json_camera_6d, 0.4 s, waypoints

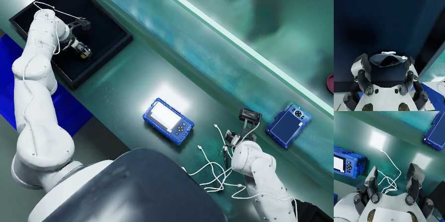R 277 96 836, 16 -21 96, 95 32 -8, 81. L -424 -308 1095, 17 15 97, 79 56 -23, 96. Camera 1020, 0 -24 -97
{"right": {"position": [0.277, 0.096, 0.836], "rotation": [0.287, -0.924, -0.252, 0.945, 0.316, -0.083], "gripper": 0.081}, "left": {"position": [-0.424, -0.308, 1.095], "rotation": [0.583, -0.812, 0.025, 0.795, 0.563, -0.225], "gripper": 0.096}}

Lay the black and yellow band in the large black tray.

{"right": {"position": [0.277, 0.096, 0.836], "rotation": [0.287, -0.925, -0.251, 0.945, 0.316, -0.084], "gripper": 0.082}, "left": {"position": [-0.422, -0.310, 1.094], "rotation": [0.580, -0.814, 0.022, 0.798, 0.562, -0.218], "gripper": 0.120}}
